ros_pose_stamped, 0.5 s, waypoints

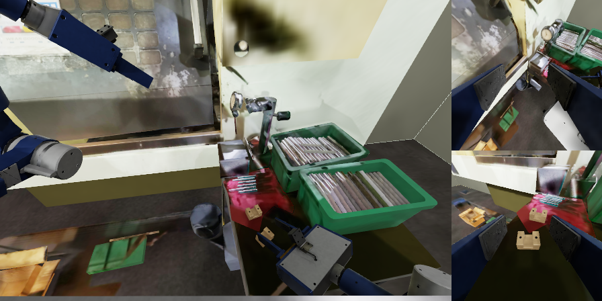R 371 -124 71, 71 56 -42, 62 -79 -1, 62. L 558 198 424, 53 -47 -71, -67 -74 0, 59. Base. Head 0 41. Camera 115 -3 588, 75 0 -66, 0 -100 0
right_pose: {position: {x: 0.3706, y: -0.1241, z: 0.0715}, orientation: {x: -0.798, y: -0.273, z: -0.507, w: 0.177}}
right_gripper: {position: 0.0620}
left_pose: {position: {x: 0.5582, y: 0.1978, z: 0.4238}, orientation: {x: 0.862, y: -0.332, z: 0.357, w: 0.136}}
left_gripper: {position: 0.0586}
base: {forward: 0.0000, left: 0.0000, turn_left: 0.000}
head: {pan: 0.000, tilt: 0.720}

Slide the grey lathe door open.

right_pose: {position: {x: 0.3705, y: -0.1258, z: 0.0695}, orientation: {x: -0.799, y: -0.273, z: -0.505, w: 0.176}}
right_gripper: {position: 0.0602}
left_pose: {position: {x: 0.5582, y: 0.1978, z: 0.4238}, orientation: {x: 0.862, y: -0.332, z: 0.358, w: 0.137}}
left_gripper: {position: 0.0580}
base: {forward: 0.0000, left: 0.0000, turn_left: 0.001}
head: {pan: 0.000, tilt: 0.718}
